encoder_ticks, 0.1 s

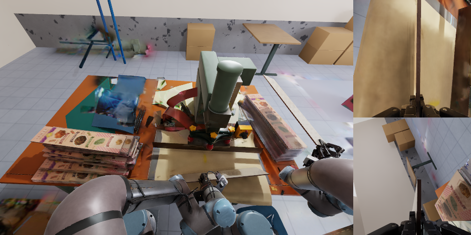R joints -141 -104 -137 53 123 -73, 347 -642 308, 95 -29 -11, 0 37 -93, 8. L joints -150 -87 -147 -19 127 28, 210 -64 103, 63 10 -77, 76 11 64, 7. Camera -87 72 920, 68 1 -73, 4 -100 2
446,859,495,2649,3449,1217,8,346,1053,379,1831,3490,2371,7

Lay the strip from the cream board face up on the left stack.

447,936,495,2545,3456,1277,0,373,1072,431,1739,3447,2363,0
